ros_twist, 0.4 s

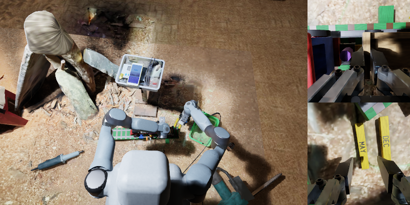R 498 -268 64, -4 7 -100, 51 86 4, 36. L 404 -80 122, 24 1 -97, 3 -100 0, 8. Camera 25 -30 1568, 40 1 -92, 3 -100 0

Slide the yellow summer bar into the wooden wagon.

right_twist: {linear: {x: 0.014, y: -0.008, z: -0.014}, angular: {x: -0.16, y: -0.12, z: 0.21}}
right_gripper: {position: 0.036}
left_twist: {linear: {x: 0.000, y: 0.000, z: 0.000}, angular: {x: 0.00, y: 0.00, z: 0.00}}
left_gripper: {position: 0.000}
